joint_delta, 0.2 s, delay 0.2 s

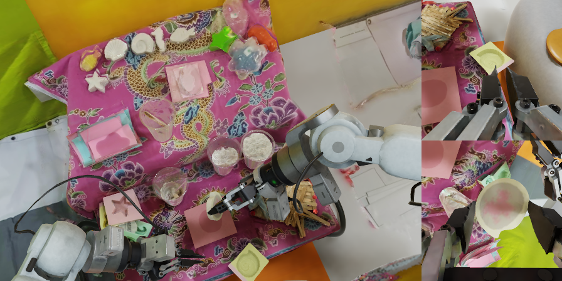R joints -13 30 -43 114 -69 42 -11, 347 -20 202, 5 71 -70, -41 65 63, 52. L joints 43 -40 13 -99 -18 4 71, 266 48 145, -28 -79 -55, -96 27 9, 9. Camera 136 75 1062, 38 -14 -91, -35 -94 0

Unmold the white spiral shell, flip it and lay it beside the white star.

R499499484439199331864489 L573525411538272590472519
